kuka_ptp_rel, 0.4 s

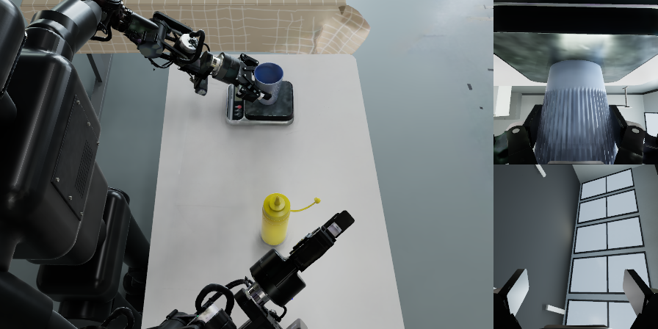R joints 34 -2 88 83 -39 23 -18, 541 -104 458, 72 61 33, 8 40 -92, 88. L joints -5 51 -54 -76 -73 -2 -3, 426 470 88, 85 4 -53, -4 100 0, 71. Camera 402 -407 1088, -2 52 -85, 100 4 0

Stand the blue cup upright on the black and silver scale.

L: PTP_REL {A1 0.21, A2 0.06, A3 -0.07, A4 -0.64, A5 -0.21, A6 0.05, A7 -0.96}
L: GRIP(87.8)
